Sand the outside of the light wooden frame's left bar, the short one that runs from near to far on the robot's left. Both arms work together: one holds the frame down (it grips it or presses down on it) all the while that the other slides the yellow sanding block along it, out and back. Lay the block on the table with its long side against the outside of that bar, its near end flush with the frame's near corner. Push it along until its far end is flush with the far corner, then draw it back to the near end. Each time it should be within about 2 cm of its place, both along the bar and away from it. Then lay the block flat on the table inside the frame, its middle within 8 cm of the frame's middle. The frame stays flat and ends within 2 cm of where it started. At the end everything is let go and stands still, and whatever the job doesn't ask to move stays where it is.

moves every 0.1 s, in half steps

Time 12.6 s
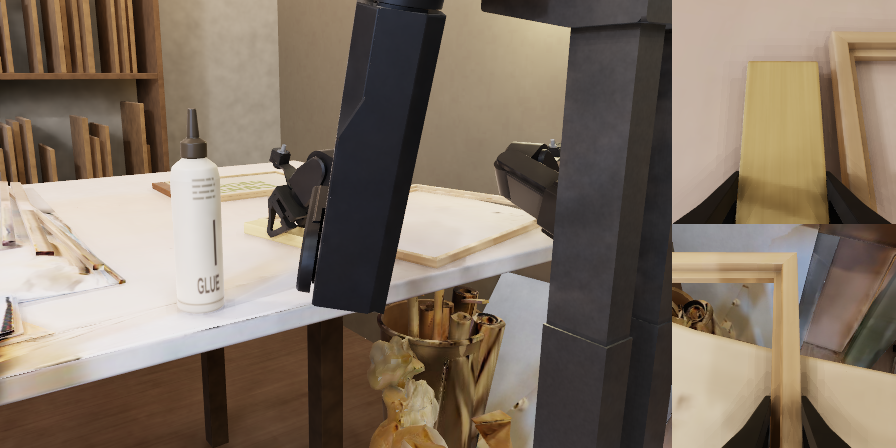C514 R609572548546572551574500433017e613560460 L476571514447571547567500574046e499555419

L488492521
L494492519
L496492518
L494492519e487492517
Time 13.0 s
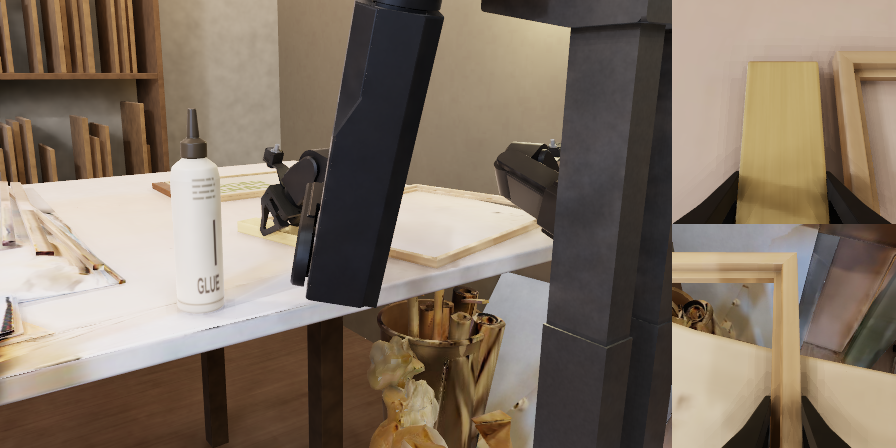C514 R609572548546572551574500433017e613560460 L474571516447571547567500575046e497554422

L496494518e487492517
L495494516
L498498511
L501502510
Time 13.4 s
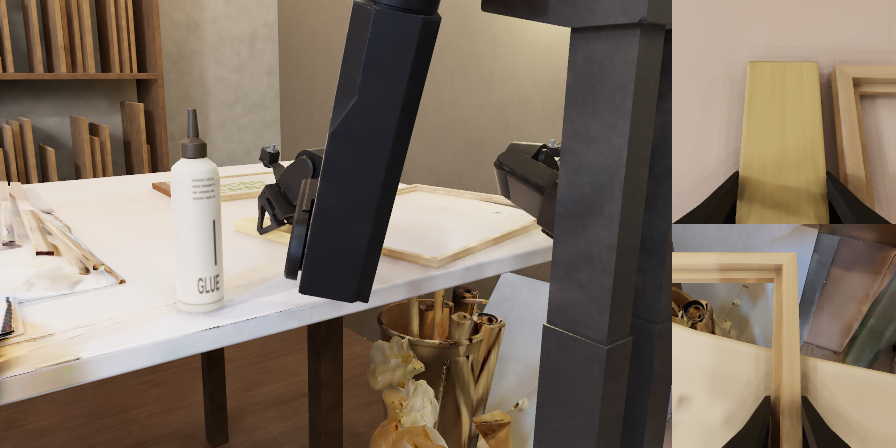C514 R609572548546572551574500433017e613560460 L472571518447570547566500575046e495553424

L502502506
L506502504
L508502504
L508502504
L507502502
L507502502
L507500502
L508500504
L505500503
hold
L513500487
L525496475
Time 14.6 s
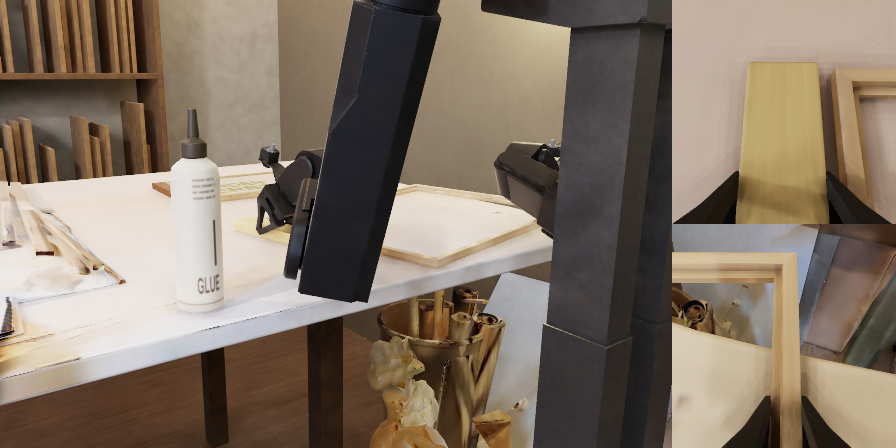C514 R609572548546572551574500433017e613560460 L472571518447570547566500575046e496553423

L545494459
L565494449
L564496451
L562496452
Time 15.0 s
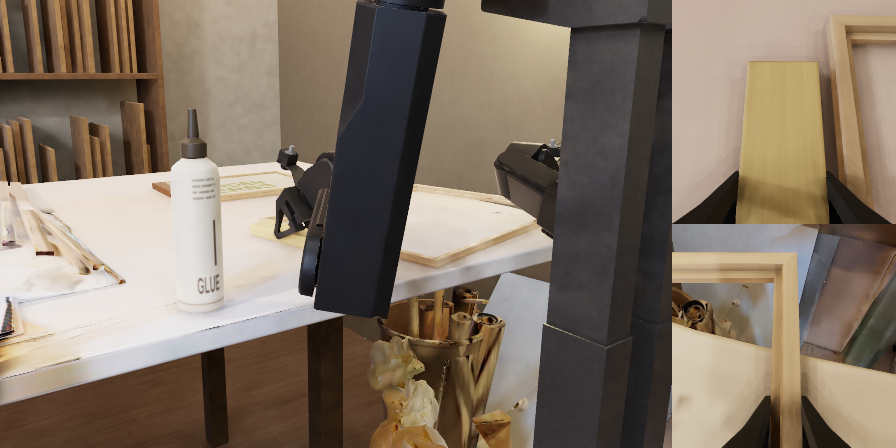C514 R609572548546572551574500433017e613560460 L481571510447570547566500575046e500556416

L562492447
L563496449
L563496449
L559494450
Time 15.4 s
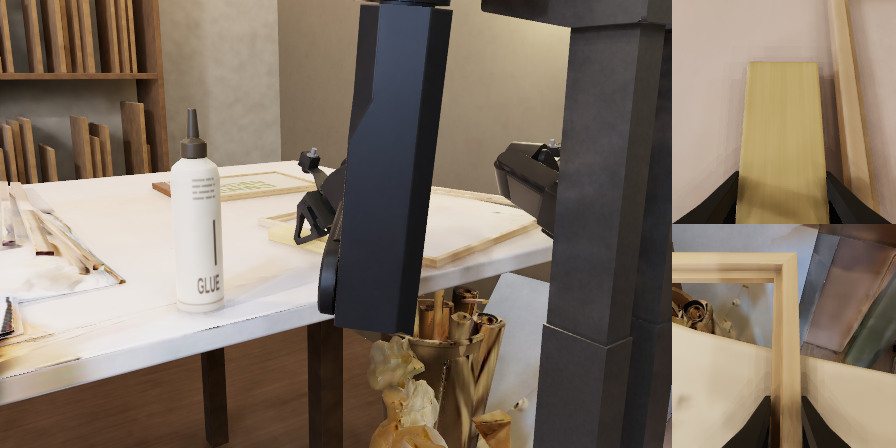C514 R609572548546572551574500433017e613560460 L491571500446570547566501575046e506558409

L558496453
L544496468
L534494476
L534496476
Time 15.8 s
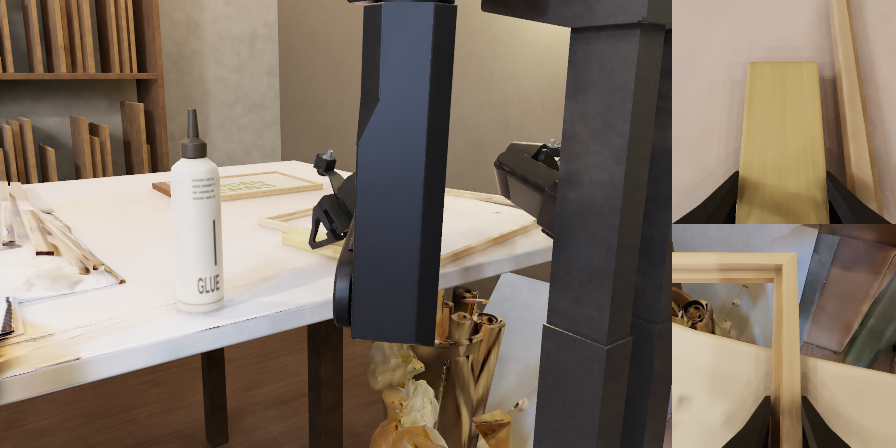C514 R609572548546572551574500433017e613560460 L497571494446570547566501575046e510559404

L536496475
L533496480
L531496485
L529498486
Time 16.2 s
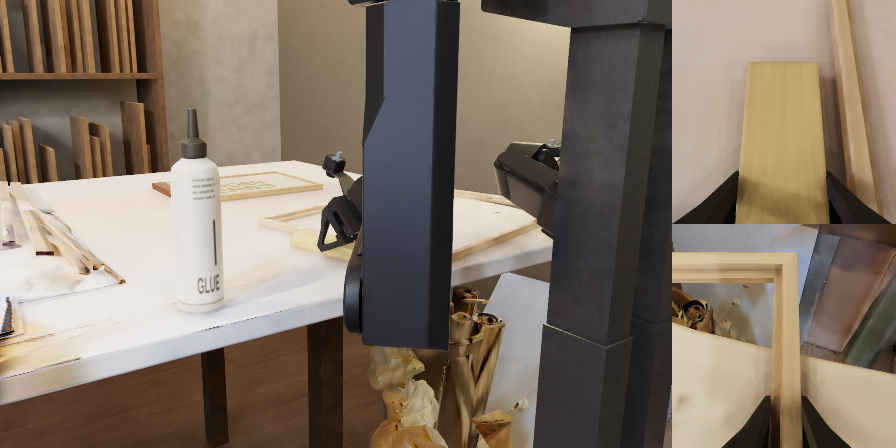C514 R609572548546572551574500433017e613560460 L501571491446570547566501575046e513560401

L527498487
L523496488
L523498488
L523500488
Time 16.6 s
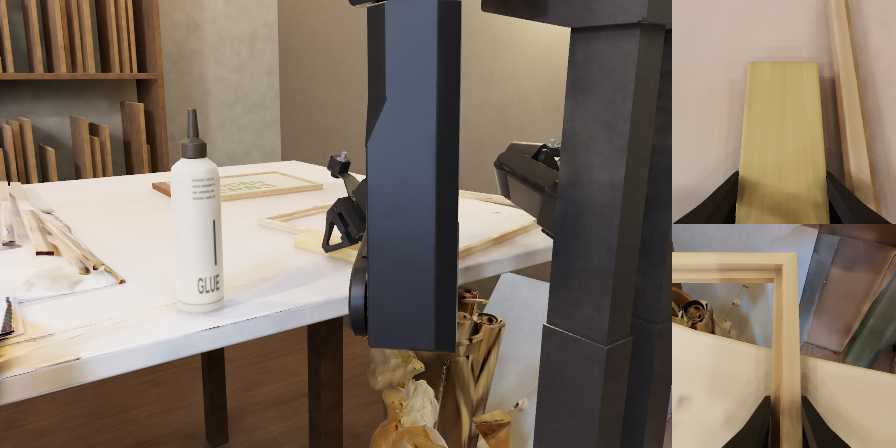C514 R609572548546572551574500433017e613560460 L502571490446569548566501575046e514560400

L521500489
L518500492
L516500492
L515500493
L515500493
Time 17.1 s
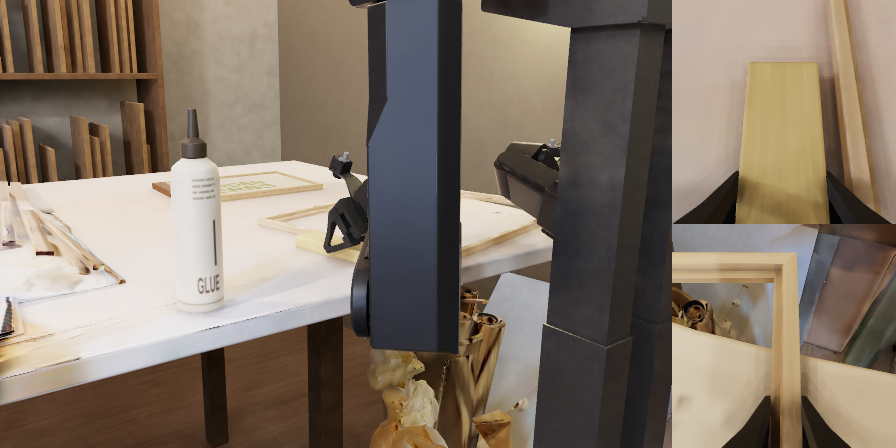C514 R609572548546572551574500433017e613560460 L503571490446569548566500575046e515560399

L515500493
L513500496
L508500499
L504500501
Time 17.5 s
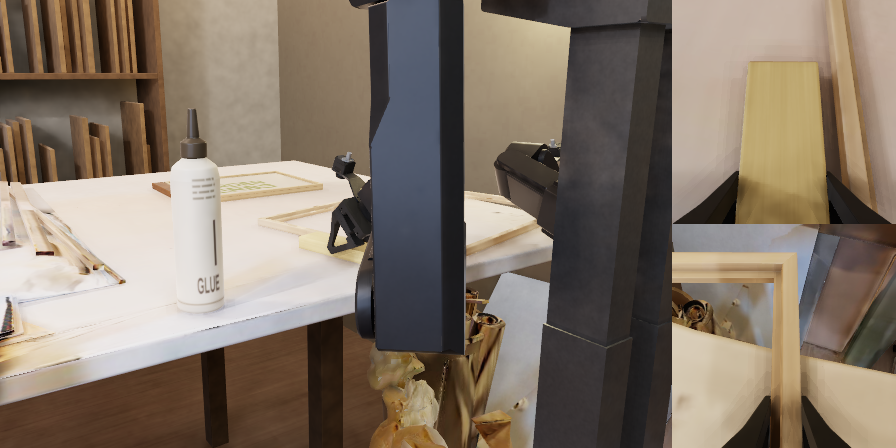C514 R609572548546572551574500433017e613560460 L504571489447570548566500575046e516560398

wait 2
L501478497
R500498500 L499456496
L494430500
L486406509509498503500
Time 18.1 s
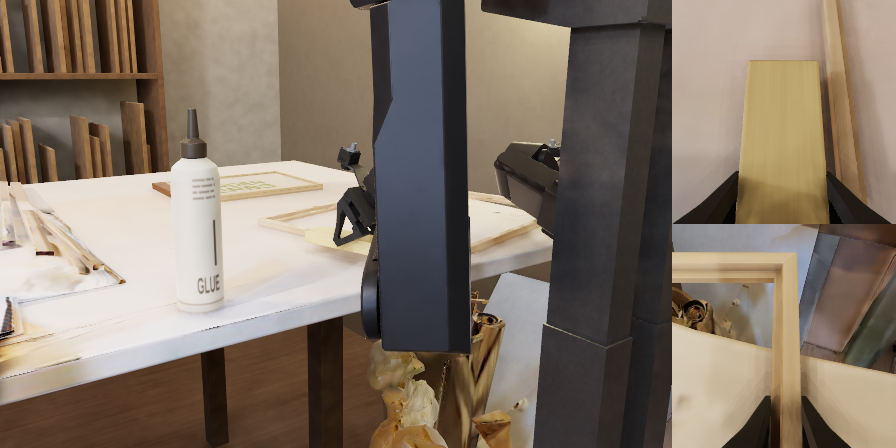C514 R609572548546572551574500433017e613560460 L507566487449573545568503573046e518560399

L485422513511496502500e537502515
L494450540511508502500e525502523
L511474558507518502500
L510484556506522504500
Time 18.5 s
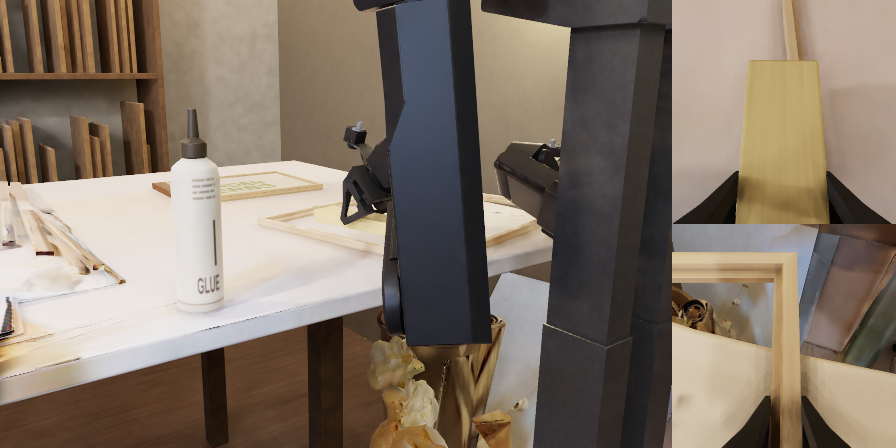C514 R609573548546573551574500433017e613560460 L511560493455573551574499567046e522560403

L510482568506524506500
L512482572504526507500
L509486564504524507500
L509484564506524506500e470494544
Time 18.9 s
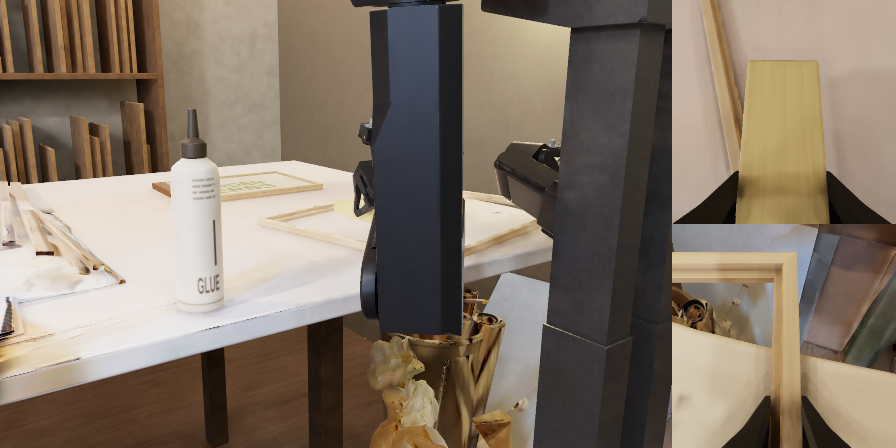C514 R609573548546573551574500433017e613560460 L517560505465573559586499551046e517559411

L515488569506526504500
L510486566506522506500
L511482570506522506500
L519484574506526504500
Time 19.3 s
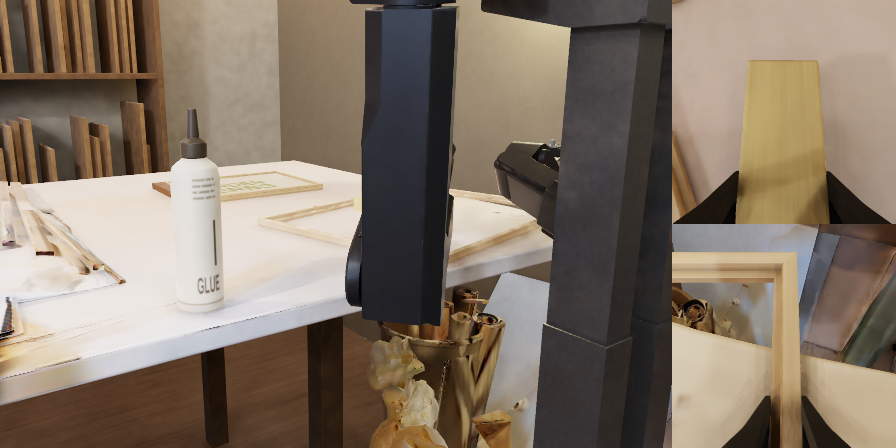C514 R609572548546573551574500433017e613560460 L523561516477573565594499534046e513558418

L513484570506522504500e453480560
L511484570506522504500e450476563
L510486575507528508500
L503490565504522507500
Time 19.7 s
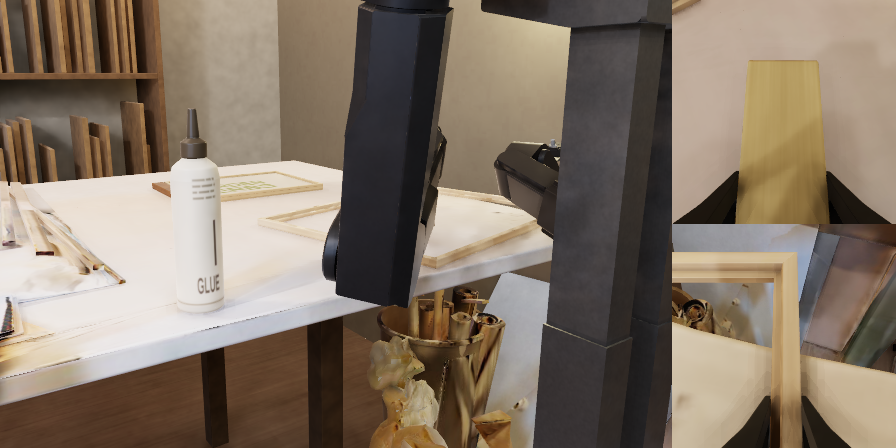C514 R609572548546573551574500433017e613560460 L530561528491572569599498515046e507554429

L503494565504522505500
L514492573506526504500
L507486571506520506500e461464566
L512486572506522504500e460460568
